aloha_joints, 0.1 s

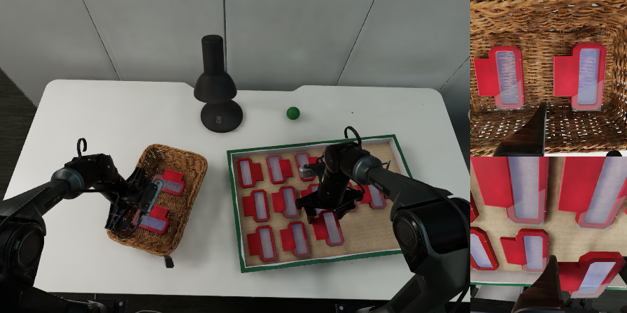R joints 16 106 -60 1 64 4, 249 -238 86, -30 -4 -95, 16 -99 -1, 70. L joints -6 97 -47 -13 46 110, 256 247 90, -5 -16 -99, -95 31 0, 89. Camera 0 0 889, 46 0 -89, 2 -100 1
[-0.097, 1.693, -0.819, -0.228, 0.805, 1.925, 0.88, 0.273, 1.857, -1.050, 0.011, 1.116, 0.067, 0.69]

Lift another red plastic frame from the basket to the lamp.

[-0.087, 1.711, -0.815, -0.248, 0.806, 1.935, 0.89, 0.261, 1.856, -1.033, 0.003, 1.139, 0.061, 0.59]
